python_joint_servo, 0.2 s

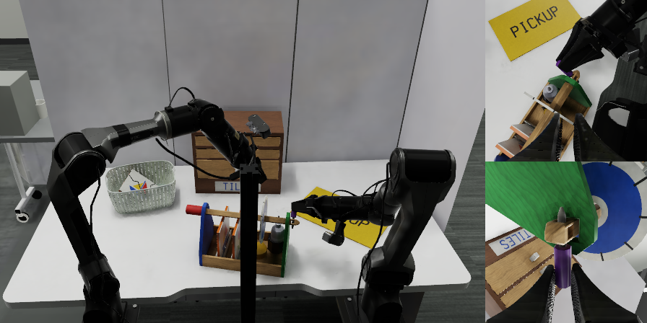R joints -6 76 -11 -77 -58 -109, 222 -147 168, 50 79 -36, -51 60 62, 13. L joints -61 85 -80 -7 55 19, 184 -44 294, 17 -54 -82, -95 -31 0, 9. Camera -657 28 870, 84 -3 -54, -4 -100 0
right.servo_j([-0.099, 1.326, -0.188, -1.341, -1.019, -1.907])
right.gripper.move(0.013)
left.servo_j([-1.056, 1.480, -1.400, -0.124, 0.964, 0.329])
left.gripper.move(0.009)

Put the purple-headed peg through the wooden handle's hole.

right.servo_j([-0.098, 1.340, -0.169, -1.328, -1.023, -1.928])
right.gripper.move(0.000)
